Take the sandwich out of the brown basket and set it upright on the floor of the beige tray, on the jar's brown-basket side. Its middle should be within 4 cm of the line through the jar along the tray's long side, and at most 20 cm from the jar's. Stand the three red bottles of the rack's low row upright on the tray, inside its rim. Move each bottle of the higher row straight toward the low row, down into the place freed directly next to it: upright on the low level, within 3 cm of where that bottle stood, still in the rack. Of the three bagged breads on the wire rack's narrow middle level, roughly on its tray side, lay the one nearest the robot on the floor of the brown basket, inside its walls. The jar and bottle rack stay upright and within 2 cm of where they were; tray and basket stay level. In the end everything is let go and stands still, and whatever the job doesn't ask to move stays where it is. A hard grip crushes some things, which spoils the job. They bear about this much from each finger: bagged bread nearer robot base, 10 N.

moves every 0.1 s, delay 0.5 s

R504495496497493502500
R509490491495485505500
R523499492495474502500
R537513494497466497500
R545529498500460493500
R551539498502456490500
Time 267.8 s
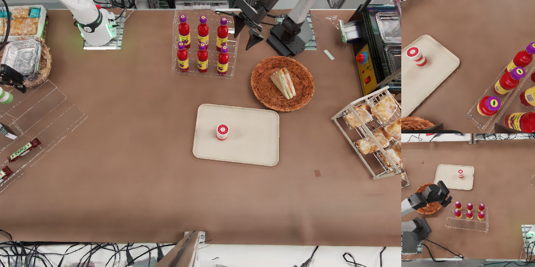C570 R534704420442570459443501582074

R554544499503455487500
R556546501503455485500
R553536500503456488500
R550529500502456490500
R550528500503457490500
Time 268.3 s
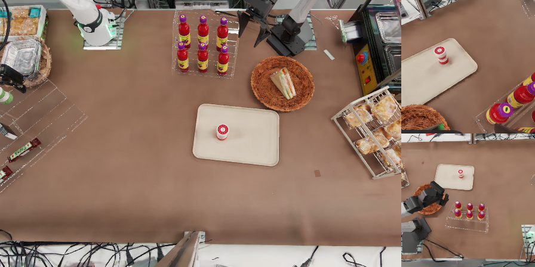C570 R541701418453563438422503562074

R550526501503457490500
R548523501504459490500
R547523501504460490500
R543521500504465490500
R539519501504470490500
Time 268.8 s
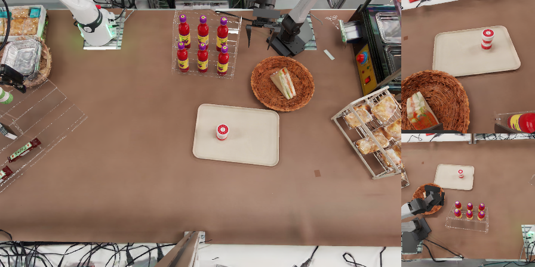C570 R555710417492567426402506517074

R528513501504478492500
R520508500504484494500
R519511505504491491500
R522517510505496488500
R521517511505498488500
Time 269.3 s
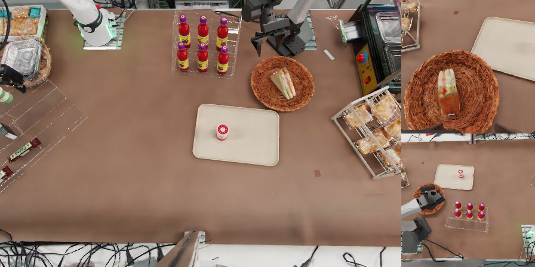C570 R567718417528570435405513473074

R520516510505499488500
R517512508504499489500
R515510507504499490500
R515510507504499490500
R515510506504499490500
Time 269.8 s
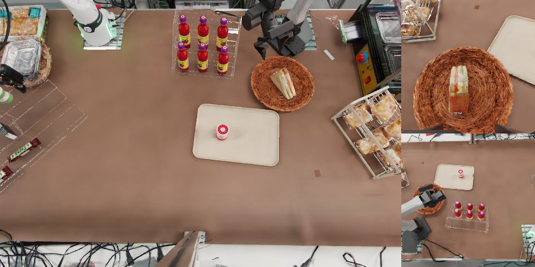C570 R572720416539571441410515459074

R513509506503499491500
R509505504502499494500
R505502502
hold
hold
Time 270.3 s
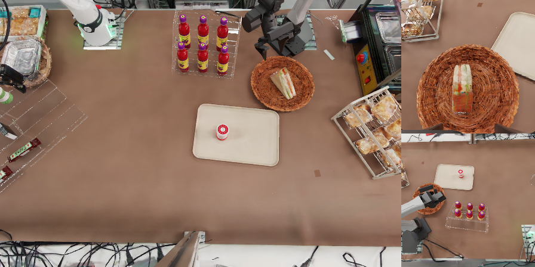C570 R573722417541571442411519459074

hold
hold
R495501491498502504500
R491502482495505507500
R494506476495506507500
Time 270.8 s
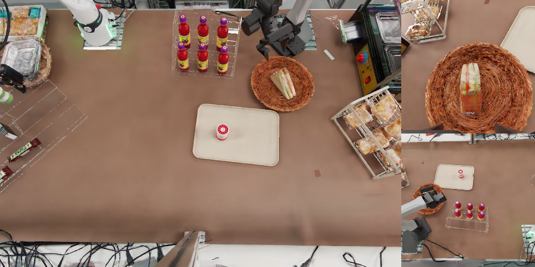C570 R576724419546569445413525459074

R496508471494507508500
R498510471495507508500
R497512473496507508500
R496511473496507508500
R496510474496506508500
R496511475496505507500
R496513475497505506500
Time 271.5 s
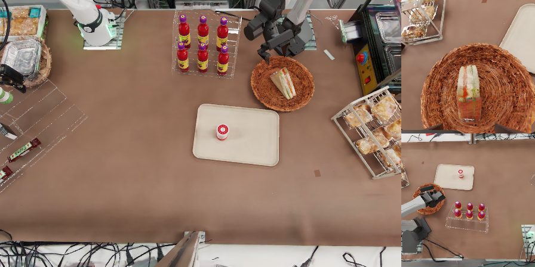C570 R579728415545569444412525461074

R497513476497504506500
R498514476498504506500
R498513480498503505500
R497511484499503505500
R497506492500502502500
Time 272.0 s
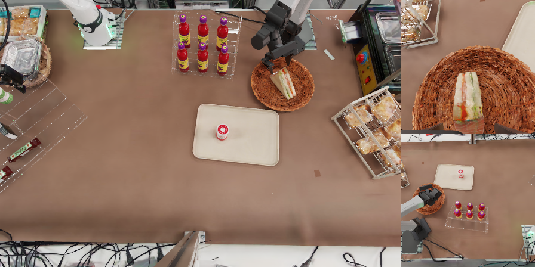C570 R584736408544569442411526463074

R500502498500501500500
hold
R498500499
R498500498
R498499498
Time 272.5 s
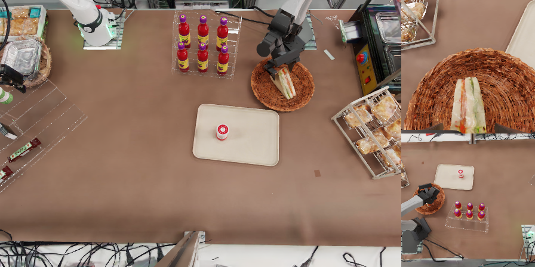C570 R587741404543569442411525463074

R498499498
R498499498
R499499498
R499499498
R498499498
R498499498
R498499498
R498499498
R498499498
R499500498
R499500499
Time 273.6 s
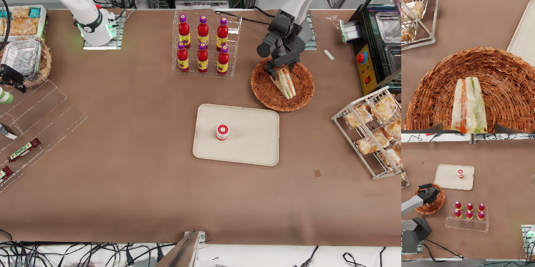C570 R587741404544569443411526463074

hold
hold
hold
R500500501501500500460
R500500501500500500460
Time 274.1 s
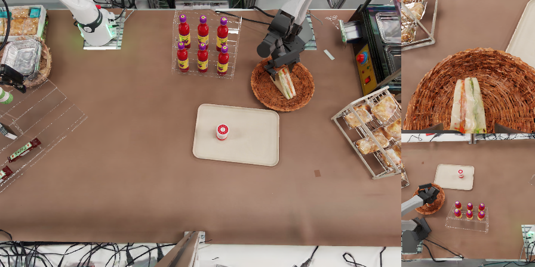C570 R587741404543569442410526464074

R500500501500500500460
R500500501501500500461
R500500500500500501464
R500500500500500501464
R499500501500500501464
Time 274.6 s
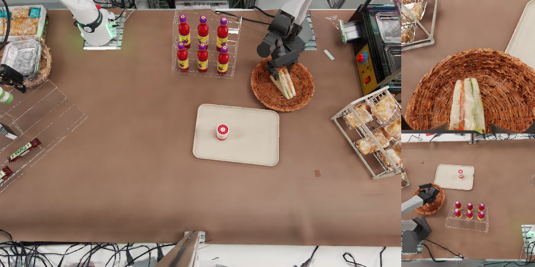C570 R587741403543569442410525464050

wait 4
R498481498499500502490
R496462496497500503490
R493444494498504503490
R491431490499507503490
R481439472497515502490
R474452456496521501490
R470470442496528498490
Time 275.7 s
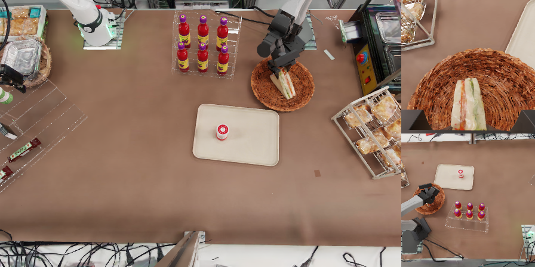C570 R587740404543569442410525464037

R463480430494533497490
R458487422493539495490
R454487418492542495490
R452486413492544496490
R451485411492546496490
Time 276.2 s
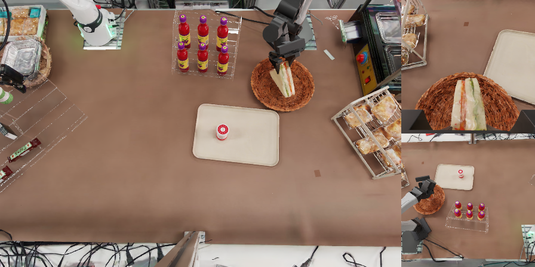C570 R580720394529568433404517475037

R453485412491544497490
R455487415491542497490
R463496426490533498490
R470505436490525499490
R484533462495515498490
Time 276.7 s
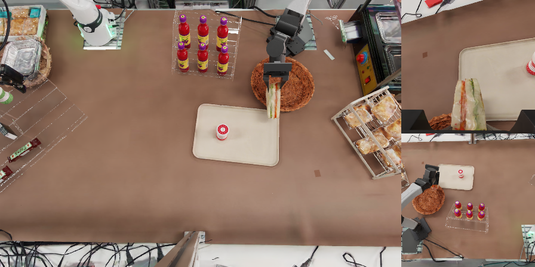C570 R567720369500568426404521519037

R494556481499508498490
R500557492501503498490
R503554496502501498490
R503539492
R503526490498501499490
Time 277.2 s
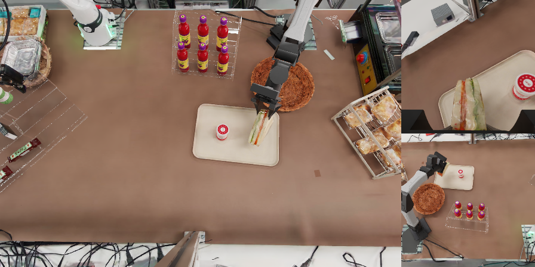C570 R554722342471563428419524553037

R504521495501499498490
R507522502504497496490
R507521503505496496490
R506520503504497496490
R506519502504497496490
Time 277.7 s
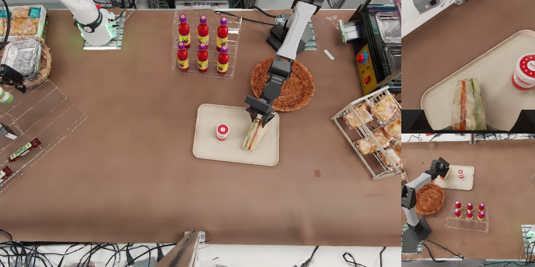C570 R554740342469567432422523558037

R506519502504497496490
R507518501504497496490
R507518502504497496490
R506515502504497497490
R504509501502498498490
R502503501
R502503501
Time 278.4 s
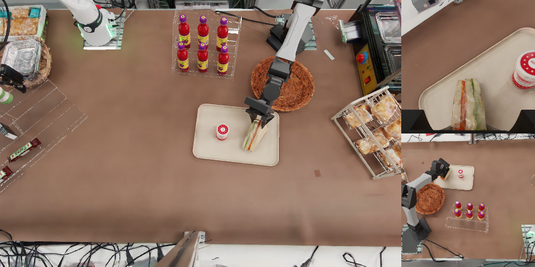C570 R554742342469567433422523559036

R502503501
R502503501
R502503501
R501502501
R501502501
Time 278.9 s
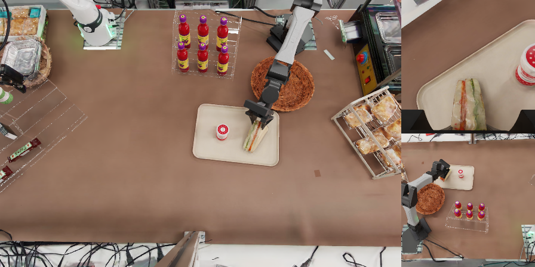C570 R555745342472569434422524558036

R500502501
R500502501
R500502501
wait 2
R500501501501500500519
R500501501501500500519
R500501501501500500518
R499498499
R497490496497501502500
R496488495496501502500
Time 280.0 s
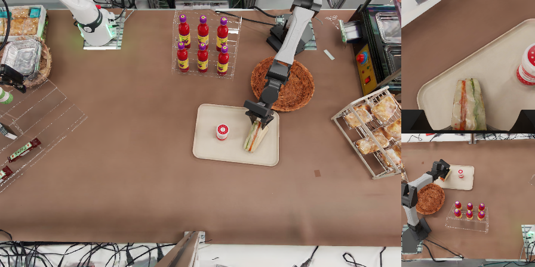C570 R555746342473569433422524557036

R496488495496501502500
R497488495497501502500
R497489495497501502500
R497489495497501502500
R500476502496501502500
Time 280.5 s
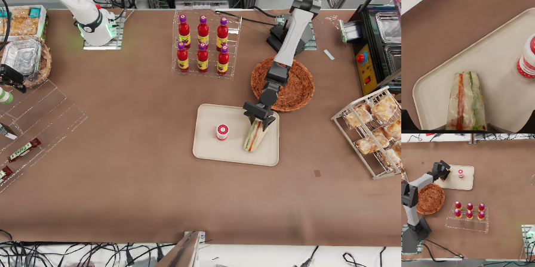C570 R556749344475573436422523558053

R504464510496500502500
R511448519494499501500
R518440528494499500500
R532447517488494496500
R545459502481488492500
R564482494479480485500
R577494490478473479500
R582503491481470474500
R581503493482469471500
R577497494484469470500
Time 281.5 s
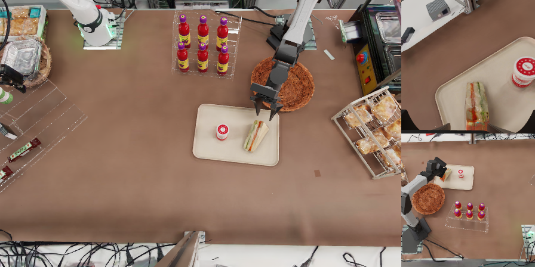C570 R559726348473562426420529553053

R576497496487468469500
R572494493490467469500
R570492493493466469500
R567495496498466469500
R565492497500466469500
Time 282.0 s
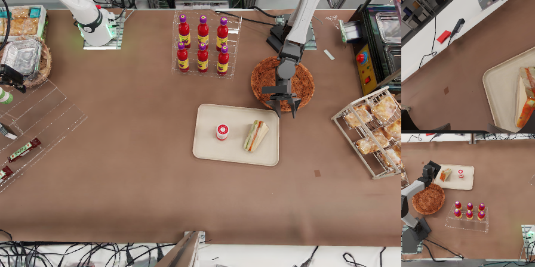C570 R584727346511547412421557521053

R562491500503465470500
R560495503507465471500
R557499505511465474500
R555501506513466476500
R546505506513471481500
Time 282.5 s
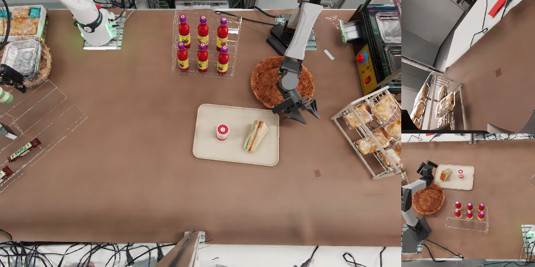C570 R608726342556526421445583489053

R539508506512476485500
R535519509511482490500
R534530511511486494500
R527531510509490496500
R520527506508493498500
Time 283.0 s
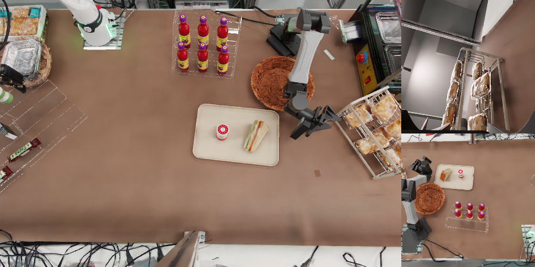C570 R630725340587508451481596482053

R510528509509495498500
R503530514512497499500
R502527514511498499500
R502526513511498499500
R501523511510498499500
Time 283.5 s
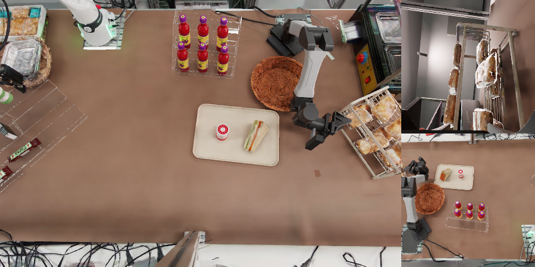C570 R643732342595503469494599491053

R501520509509498499500
R501520509508498499500
R501520509508498499500
R501519509508498499500
R501515507507498499500
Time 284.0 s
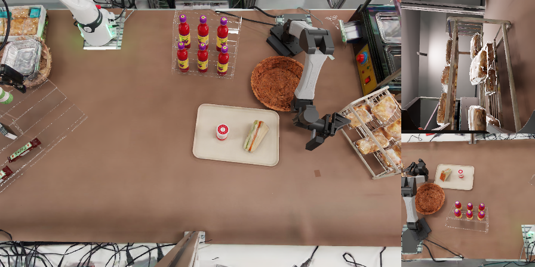C570 R644735343595504470494600495053

R501507504504499500500
hold
R501497500
R501496499
R501496499
R500496499
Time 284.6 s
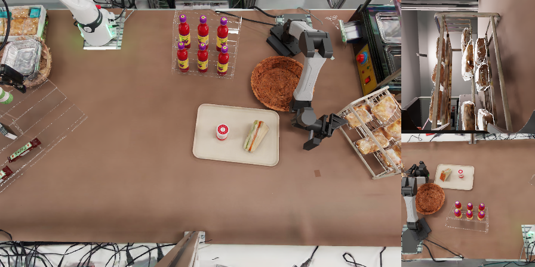C570 R645741345596506472495600503053

R501496499
R501496499
R501495499
R500495499
R500495499
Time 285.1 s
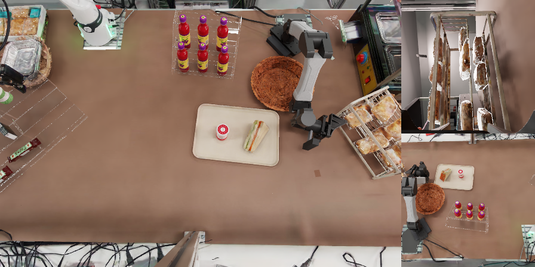C570 R645741346596506473495600504053

R500496499
R500496499
R500496499
R500496499
R500496499
R500496499
R507498502499498500500
R514501505499496500500
R523502509499494500500
R528502511500493500500
R526502511500493500500
R522502510500494499500
R516502508500496499500
R512502506500496499500
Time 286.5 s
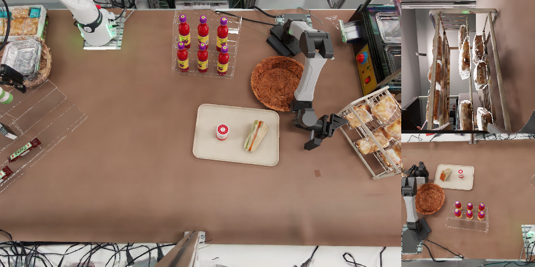C570 R647742346596506474495600504053

R507502504
R503502502
R500503501
R498503500
R498503500
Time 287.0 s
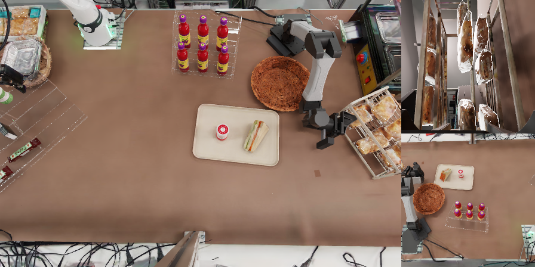C570 R657742351598506483494600503053

R498503500
R499503500
R499504500
R499505499
R499506499
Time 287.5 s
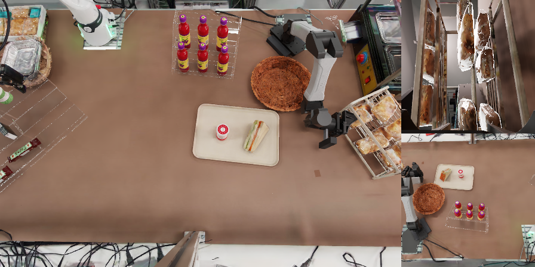C570 R659741351599506485494600503053

R499506500
R499506500
R499505500
R499503500
R500501499
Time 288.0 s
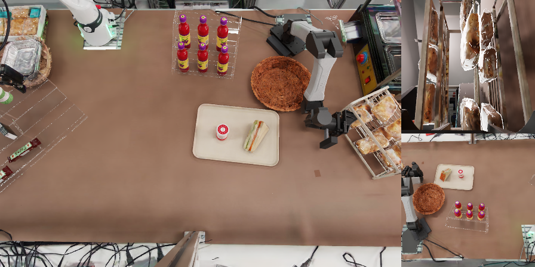C570 R659740352599505485495600501053

R500500500
hold
R500503500501501501489
R500505500501500501489
R500508501502500501500
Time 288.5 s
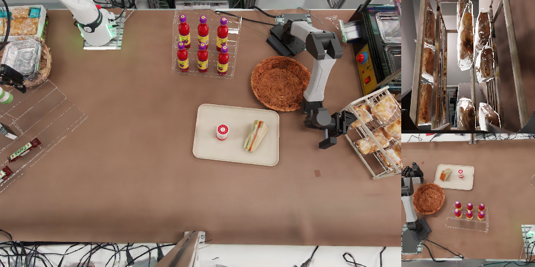C570 R659742352599505485495600502053

R500511501503501501506
R500512501504501500500
R500512501504501500500
R500509501503501500500
R500509501503501501500
R494510499504502501500
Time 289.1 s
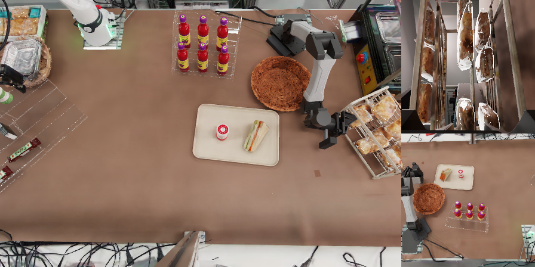C570 R659742352599505485495600502043

R488511497504503501500
R486511496504504501500
R482511494504505501500
R481511493504506501500
R482511493504505501500
